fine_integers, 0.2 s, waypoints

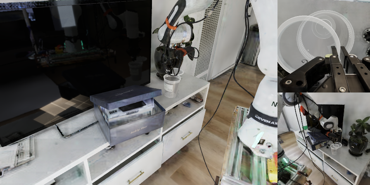R 506 -369 176, 0 1 -100, 27 96 1, 11. Camera 124 688 686, 43 -74 -51, -86 -50 0
50631,-36943,17593,4233,31115,220,1115

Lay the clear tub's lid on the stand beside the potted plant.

45614,-43700,19579,1646,31417,138,13
